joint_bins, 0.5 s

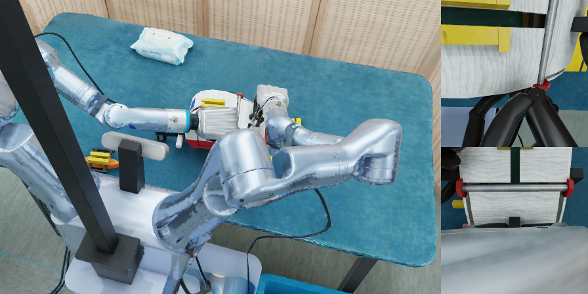R joints 34 -81 37 -109 -18 48 -68, 425 -165 144, -7 48 -87, 99 16 1, 13, tips -5 100 107, -24 111 137, -25 80 84, -39 82 69, -57 80 62. L joints -64 -100 -22 -96 46 35 97, 338 -109 132, 0 -16 -99, 20 -97 16, 13, tips 23 95 109, 54 108 136, 46 80 85, 53 84 62, 67 80 48. Camera -353 -277 1058, 57 15 -80, 27 -96 1

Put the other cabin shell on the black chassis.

123 127 130 132 123 119 133 46 128 128 128 128 128 128 128 128 128 128 128 128 128 128 128 128 128 128 129 129 127 126 0 128 128 128 128 128 128 128 128 128 128 128 128 128 128 128
